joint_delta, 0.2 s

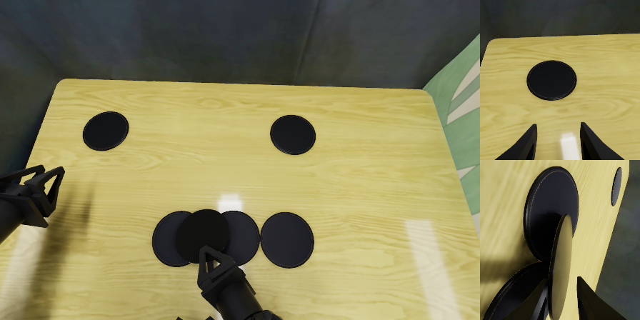R joints 24 -44 41 124 74 -16 18, 293 -46 51, 68 51 -52, 42 31 85, 25. L joints -32 11 3 -127 10 33 4, 430 243 129, 87 -13 -47, -14 -99 1, 38. Camera 274 -106 547, 40 0 -92, 0 -100 0

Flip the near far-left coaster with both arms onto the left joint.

R517487499491499499479501 L503501499501499499500501
